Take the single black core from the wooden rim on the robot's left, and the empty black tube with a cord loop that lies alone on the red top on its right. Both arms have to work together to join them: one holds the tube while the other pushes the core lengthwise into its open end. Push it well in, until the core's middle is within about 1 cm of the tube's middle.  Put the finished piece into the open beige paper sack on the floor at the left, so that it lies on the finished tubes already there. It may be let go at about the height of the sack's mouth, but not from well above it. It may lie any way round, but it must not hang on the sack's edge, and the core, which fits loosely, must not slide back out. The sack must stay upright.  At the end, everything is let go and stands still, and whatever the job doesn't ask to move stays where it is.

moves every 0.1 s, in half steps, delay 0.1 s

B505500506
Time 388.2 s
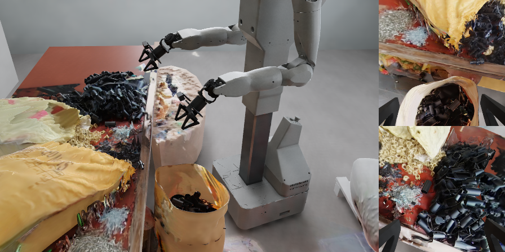C535 R435716704422559480464482592089e580689752 L489725574431565467468513594089e628689631 E500564

R496494500 L505502493 B510500509
R495492502 L505504493 B514500511
R497494501 L503502493 B518500512
R497494501 L503502493 B519501512
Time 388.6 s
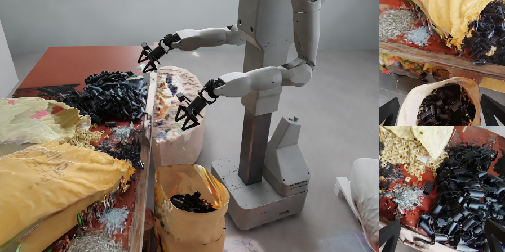C535 R433716701422559479462482591090e577689751 L489725571432565466467513593090e627689631 E500564

R497494501 L502502494 B519501512
R497496501 L501502496 B519501512
B519501513
B519501513
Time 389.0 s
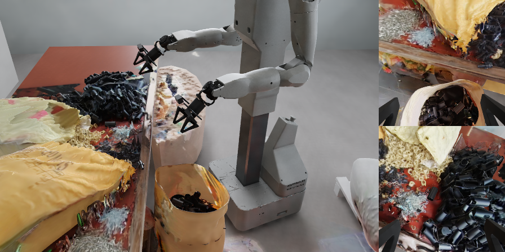C535 R428716695423559477460482590090e571689748 L488725567433565464464513592089e624689630 E500564

B520501513
B520502513
B520502512
B520502512
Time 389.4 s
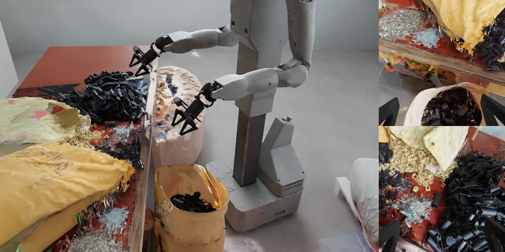C535 R423716688423559475457482589090e564689745 L487725562434565463461513591089e621689629 E500564

B519502512
B519502513
B519502513
B519502512
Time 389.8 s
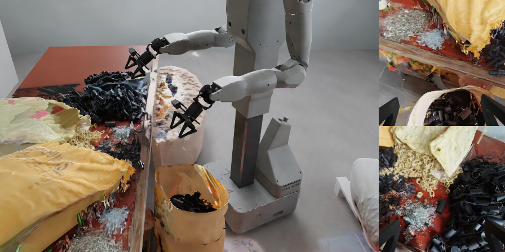C535 R419716681424559473455482588090e558689742 L485725556435565461459513590089e618689627 E500564

B519502512
B520502512
B520501513
B520501513
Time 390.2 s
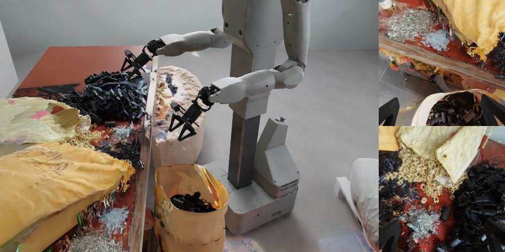C535 R415716674425559471453482586090e552689739 L485725551436565459457513589089e615689626 E500564

B520501513
B519502512
B519502512
B519502512
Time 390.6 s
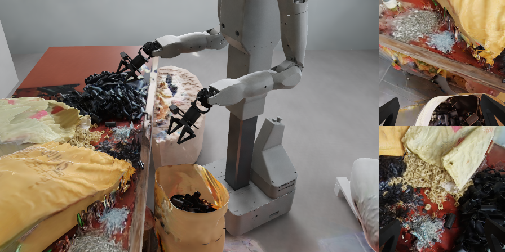C535 R410716667426559469450482585090e546689736 L484725546437565457454513588089e612689624 E500564

B519502512
B520502513
B520502513
B520502513
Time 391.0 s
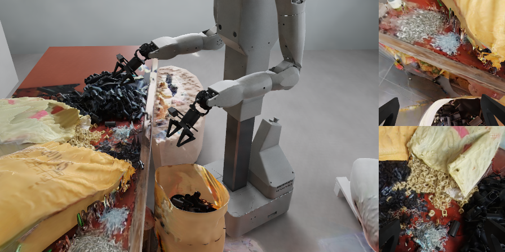C535 R407716660426559467448482584090e540689733 L483725541438565456452513587089e609689623 E500564

B520501513
B520501512
B519501512
B519502512
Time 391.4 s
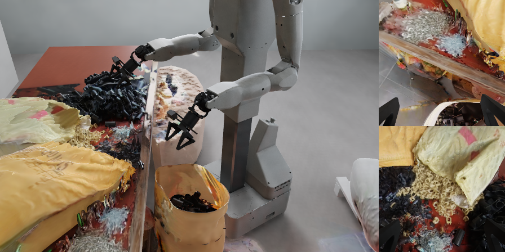C535 R403716653427559465446482582090e534689729 L482725536439565454449513585089e606689621 E500564

B519502512
B520502513
B520502513
B520502512
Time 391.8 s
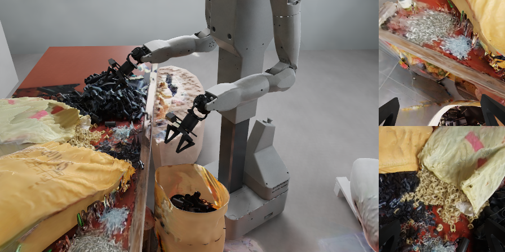C535 R400716647428559463444482581090e530689726 L482725532440565452447513584089e604689619 E500564

B520502512
B520501512
B520501513
B520501513
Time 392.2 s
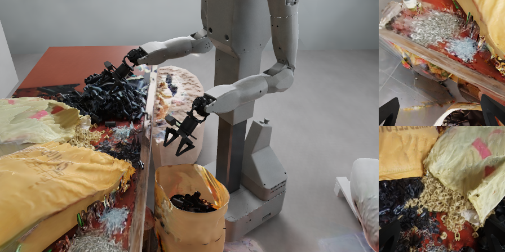C535 R396716638429559461441482579090e523689721 L482725526442565451445513582089e601689617 E500564

B519502513
B519502512
B519502512
B520502513
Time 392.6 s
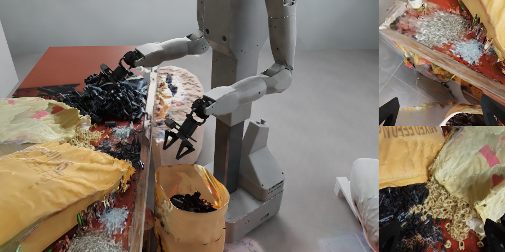C535 R393716631430559459440482578090e518689717 L482725521443565449443513581089e599689615 E500564

B520501513
B520501513
B520501512
B520502512
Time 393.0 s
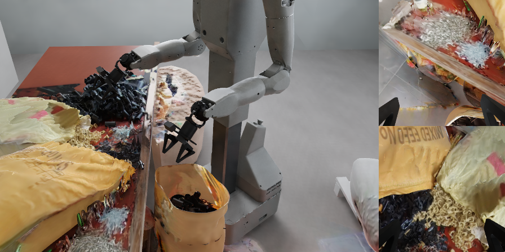C535 R390716623432559457437482576090e513689713 L482725515445565447440513579089e596689613 E500564

B515502508
B510501505
B505501502
hold
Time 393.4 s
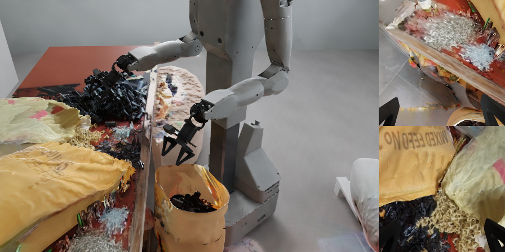C535 R387716617432559456436482575090e509689709 L482725512446565446439513578089e594689612 E500564

hold
R500514500e500514500 L500514500e500514500
R500528500e500528500 L500528500e500528500
R500538500e500540500 L500540500e500540500
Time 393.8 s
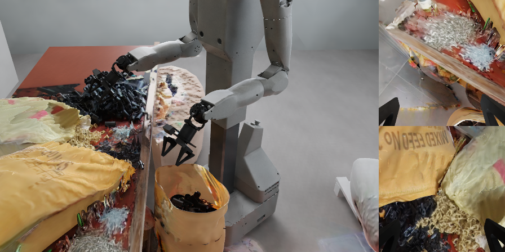C535 R387717617432559456436482575090e508690709 L481726511446565446439513578089e593690611 E500564

R500544500e500544500 L500544500e500544500
R500546500e500546500 L500546500e500546500
R500546500e500546500 L500546500e500546500
R500546500e500546500 L500546500e500546500
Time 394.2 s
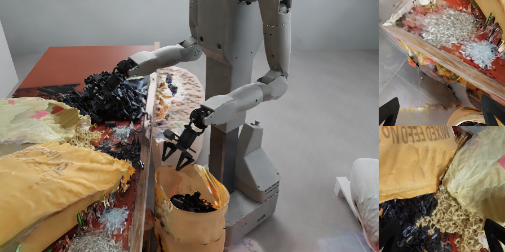C535 R387723617432559456436482575090e508697709 L481733511446565446439513578089e593697611 E500564

R500546500e500544500 L500544500e500544500
R500544500e500544500 L500544500e500544500
R500544500e500544500 L500544500e500544500
R500544500e500546500 L500546500e500546500
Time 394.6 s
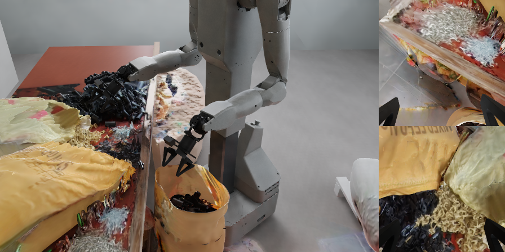C535 R387730617432559456436482575090e508704709 L481740511446565446439513578089e593704611 E500564

R500546500e500546500 L500546500e500546500
R500546500e500546500 L502546501e502546501
R502546501e500544500 L500546500e500544500
R500544500e500544500 L500544500e500544500
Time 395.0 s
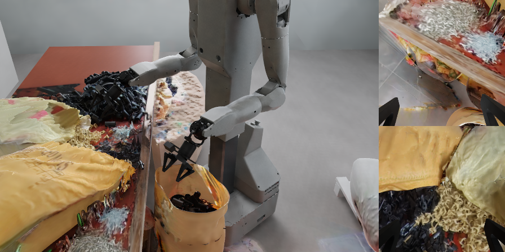C535 R387737617432559456436482575090e508711709 L481747511446565446439513578089e593711611 E500564

R501546498e500546500 L500544500e500546500
R500546500e500546500 L500544500e500546500
R500546500e500546500 L498544499e500546500
R500544500e500544500 L500544500e500544500
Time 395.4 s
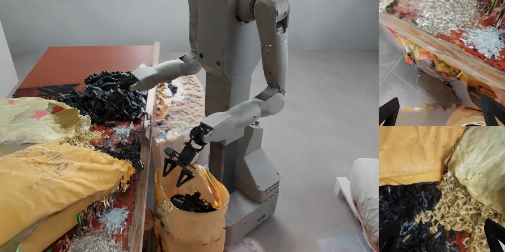C535 R387744617432559456436482575090e508717709 L481754511446565447439513578089e593718611 E500564

R500532500e500532500 L500532500e500532500
R500522500e500520500 L500520500e500520500
R500512500e500514500 L500510500e500514500
R500508500e500512500 L500506500e500512500
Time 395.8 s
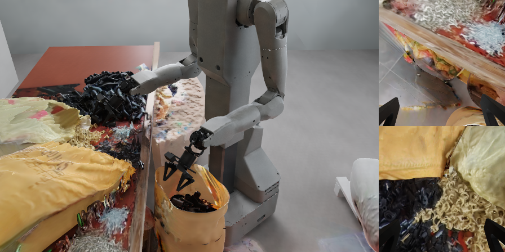C535 R387749617433559456436482575090e508722709 L482759512446565447439513578089e593722611 E500564

R500508500e500514500 L498506499e500514500
R500512500e500514500 L498510499e500514500
R500508500e500510500 L500508500e500510500
R500508500e500512500 L500506500e500512500
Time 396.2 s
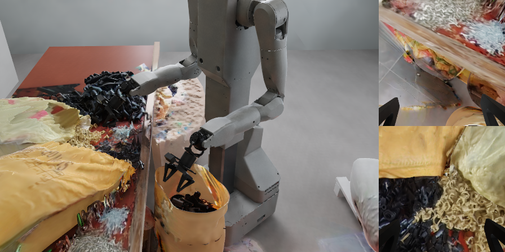C535 R387750617433559456436482575090e508723709 L482760511446565447439513578089e593723611 E500564

R500508500e500512500 L500508500e500512500
R500510500e500512500 L500510500e500512500
R500508500e500510500 L500508500e500510500
R500508500e500510500 L500506500e500510500
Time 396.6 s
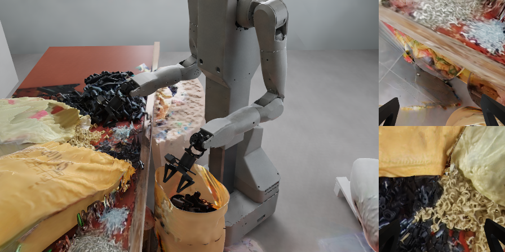C535 R387751617433559456436482575090e508724709 L482761511446565447439513578089e593724611 E500564

R500508500e499512502 L498506499e501512498
R500508500e499514502 L498508499e501514498
R500510500e500514500 L500510500e500514500
R500508500e500510500 L500508500e500510500
R500508500e500512500 L499506502e500512500
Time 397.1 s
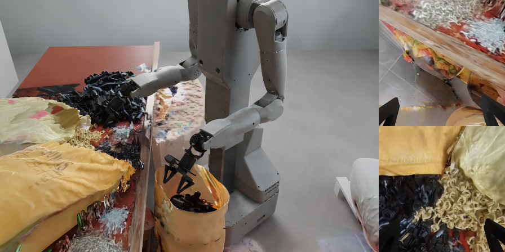C535 R387752617433559456436482575090e508725709 L482762511446565447439513578089e593725611 E500564

R500508500e500512500 L498506499e500512500
R501510498e500512500 L500510500e500512500
R500506500e500508500 L500504500e500508500
Re500506500 Le500506500
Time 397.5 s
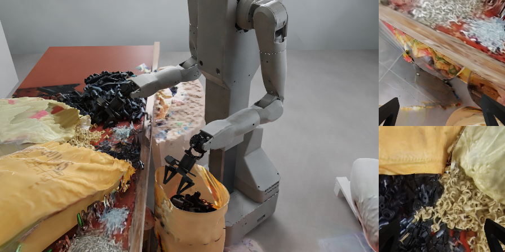C535 R387753617432559456436482575090e508726709 L482763511446565447439513578089e594726611 E500564

Re500506500 Le500506500
Re500506500 Le500506500
Re500506500 Le500506500
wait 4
R500506510500504497500 L494504511498508499500
R501510521501508493500 L489504522498516499500
R501518543501514486494 L481506542495534496492
R501520555501518483494 L478510555494546495492
R502526564501522480493 L480510559494550492491
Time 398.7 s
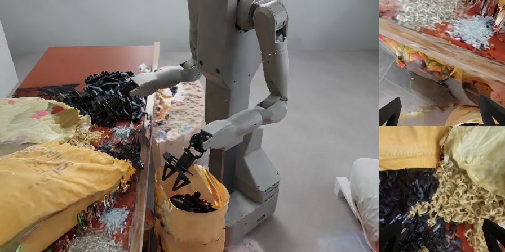C535 R386754623433563461440485579085e510727708 L477764519438565456453514587083e599725607 E500564

R505528563501522480500 L482508553492548491495
R506526559499520479493 L478504552491550492491
R506526559499520479495 L473502555491550495494
R501524561501522480492 L475502549491550495491
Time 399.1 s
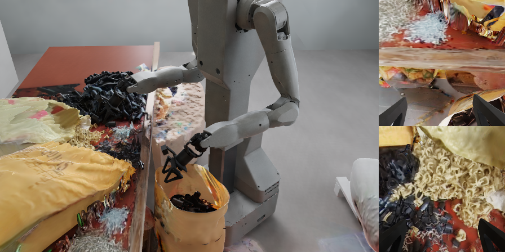C535 R386759637438573472451492587075e513727706 L473766533429567478488519597070e608721593 E500564

R503524559501522480495 L474504551491550495494
R502524564505518478493e411478645 L474506551492550494491
R494526589509522476500e411474636 L474504551492548494495
R491530605509528474493e423472618 L471502551491548495492
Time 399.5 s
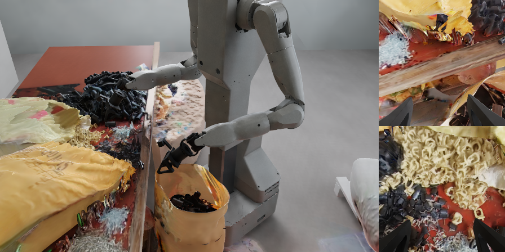C535 R387762644444580478462499592065e509726714 L467767547428569502525523594058e609717580 E500564

R495534610509530471495e437474595 L469502550491550495494
R496534606509528471493e452478574 L469502553492550494491
R499534595506526471495e464482553 L468500549493548496494
R495530584505522478493 L466498550493548496491
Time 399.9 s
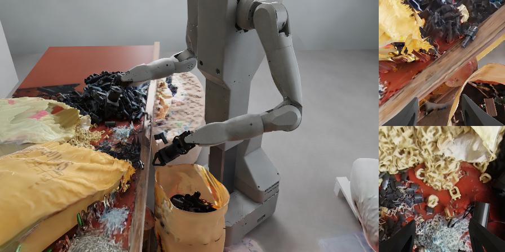C535 R387767661456589490479501598055e499722728 L462768561435572524558526578046e603713569 E500564

R493526572504520483495 L467504553493550496494
R495532553501516486495e480490525 L465502554493550496491
R492538540502512488500e472486531 L461500556494548495494
R483544536502506494500 L456510550497540497494
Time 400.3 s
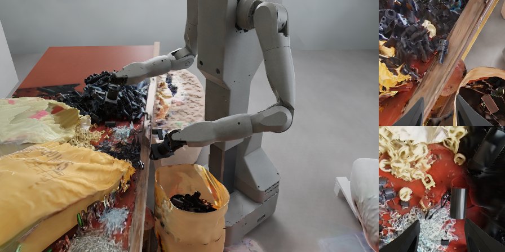C535 R386772673465594496491501600047e496720733 L459770571448576540580526554035e593711563 E500564

R479546529 L453522541497532500500
R485544518 L459542521497518500500
R487540513e461478535 L467556512498508499500
R491528508e457474540 L478546505
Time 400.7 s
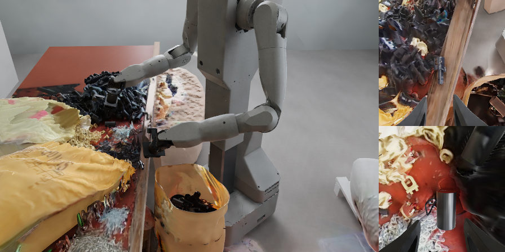C535 R384782679469595498494500600046e492717738 L450775579460578548591526533029e578711562 E500564

R484514513 L485530503
R482500516 L492512504
R492500504e488496505 L493502502
Re491498505 L496502502
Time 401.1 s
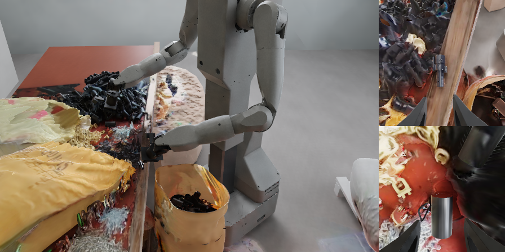C535 R383785681469595499494499600046e487714742 L448781579461578548591525533029e574712565 E500564

hold
L497502503
L497502503
L497502503
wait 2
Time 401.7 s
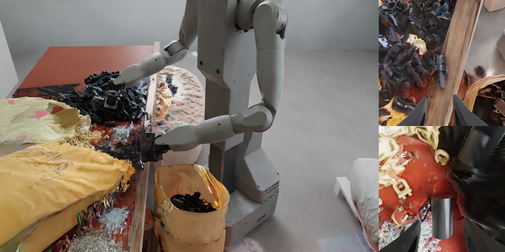C535 R383785681469595499494499600046e486714743 L448780579461578548591526533029e574712565 E500564

hold
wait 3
R498512499501502498500 L495514503
R498524499 L488524508
R500538497e482496503 L478538521501498498500
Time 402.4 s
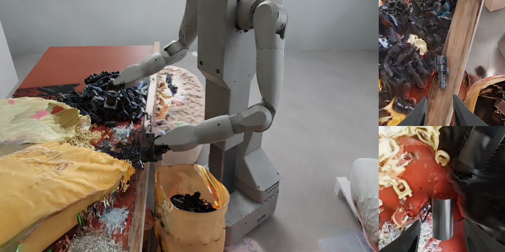C535 R382786680469595499494499600046e486714743 L447782579460578548591526533029e573712565 E500564

R500548497e479494503 L470546530
R499548504 L476550526
R491540511 L483546517
R493528505 L493540505
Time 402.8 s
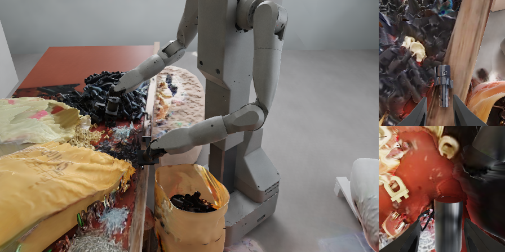C535 R383795680470595499495499600046e483713742 L442790584460578549591526533029e567713570 E500564

R498520499 L498534499
R500516500e486494507 L500524497
R500514500e485494508 L500518497
R496508505 L499510502
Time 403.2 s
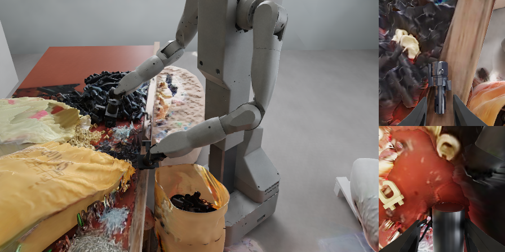C535 R383798679469595499495499600046e482713742 L442796584460578548591525534029e564714572 E500564

R494504508 L497506503
R495502503502502501460 L500504500500500500472
R499504502502502501460 L500504500501500498472
R500504500500502500469 L500504500501500498487
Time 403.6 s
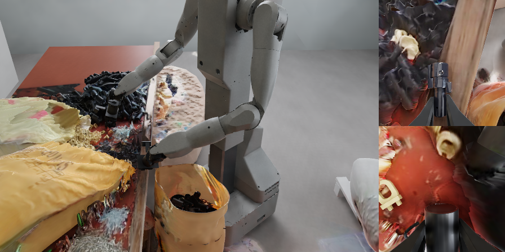C535 R383799679469595499495499600032e481712742 L442797584460578548591525534013e564714572 E500564

R500504503500500500469e495498506 L500502500500500500490
R500502503500500500469e495498506 L502504501500500500490
L501504498500500500490
L501504498
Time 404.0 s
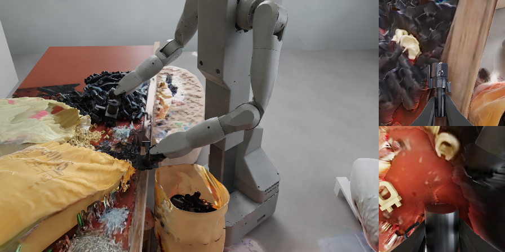C535 R383799680469595499495499600032e480712743 L442797584460578548591525534012e563714572 E500564

R501504498
R501504498
hold
R498482499 L500496500
R500462497 L502488501
R503432487495502503490 L504472501
R508414484491502505490 L507464498
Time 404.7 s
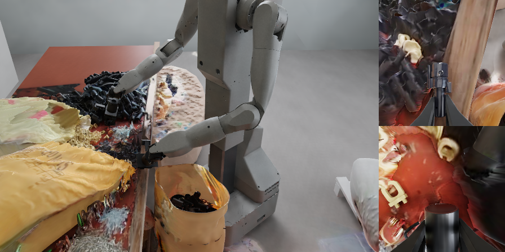C535 R382794678468595499496500600032e481711744 L441794585460578549591526532012e564714572 E500564

R519436464474506510490e528496536 L508462494
R535474454464510512490e548506530 L507460495501498498490
R545498452460514514490 L506462499501496498490
R552504447457514514490 L503466503501494498490
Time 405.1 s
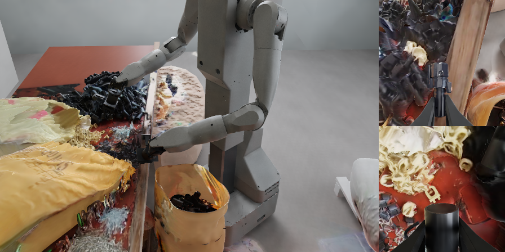C535 R383780671459590483502519598032e486711749 L442786585461578549591526533012e567713570 E500564

R553500440456514513490 L504472508501494496490
R547498443457514514490 L502474510502492494490
R543494445456516516490 L498476512504490493490
R543494445457516514490 L498480512504488493490
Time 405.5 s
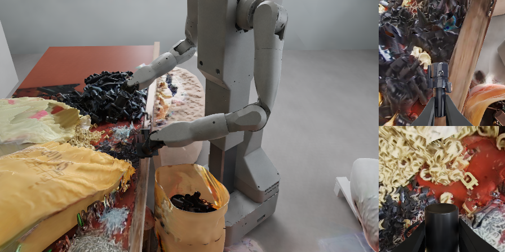C535 R391778659446575462507549587032e501715749 L442780586461579547590523537012e569713569 E500564

R544494443456516513490 L496484515504488493490
R543496442454516514490e588528451 L495484519505488491490
R540496445456516516490e586528444 L493484521505488491490
R543496442454516514490 L489480522506486492490
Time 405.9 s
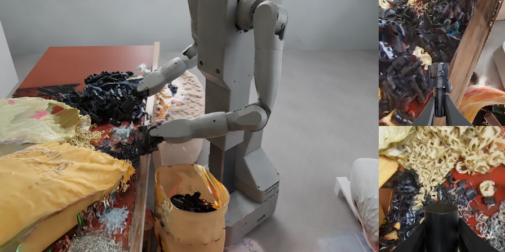C535 R398774648433553447508575566032e516719742 L442776588462581545587516546012e570714570 E500564

R544498443456516513490 L489480522506486492490
R542496444456516513490 L492484522505488491490
R542496444456516513490 L494484523505488491490
R544498440456516513490 L492482522506486492490
